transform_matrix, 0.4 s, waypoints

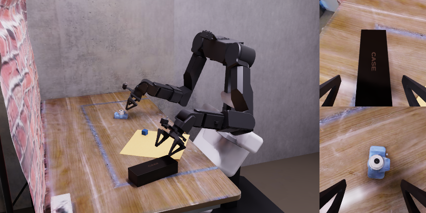R 499 -213 86, 55 -25 -80, -41 -91 1, 89. L 529 460 120, 70 16 -70, 23 -97 1, 98. Camera 1004 1678 791, -33 -88 -34, -94 35 0
right matrix: 0.730 -0.406 0.549 0.499 -0.321 -0.914 -0.250 -0.213 0.603 0.006 -0.798 0.086; gripper: 0.089
left matrix: 0.675 0.234 0.700 0.529 0.171 -0.972 0.160 0.460 0.718 0.012 -0.696 0.120; gripper: 0.098

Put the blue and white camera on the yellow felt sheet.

right matrix: 0.721 -0.446 0.530 0.504 -0.354 -0.895 -0.271 -0.225 0.596 0.008 -0.803 0.082; gripper: 0.090
left matrix: 0.683 0.234 0.692 0.520 0.165 -0.972 0.166 0.461 0.712 0.001 -0.703 0.118; gripper: 0.100
